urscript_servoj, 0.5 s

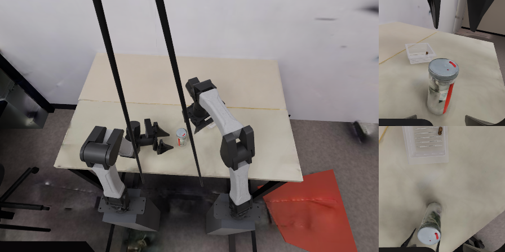R joints 27 118 112 -81 0 77, 332 -30 176, 5 3 -100, -76 -64 -5, 70. L joints -6 106 27 49 62 20, 307 75 56, 31 -92 -23, -93 -35 11, 74. Camera -127 -39 996, 49 2 -87, 5 -100 1
servoj([0.4757, 2.0511, 1.9538, -1.4161, -0.0043, 1.3457]) # right
rq_move(13) # right
servoj([-0.1035, 1.8551, 0.4765, 0.8571, 1.0848, 0.3557]) # left
rq_move(0) # left

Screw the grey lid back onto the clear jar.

servoj([0.4637, 2.0162, 1.9289, -1.4247, -0.0107, 1.3201]) # right
rq_move(15) # right
servoj([-0.0781, 1.8043, 0.4855, 0.8645, 1.0720, 0.3846]) # left
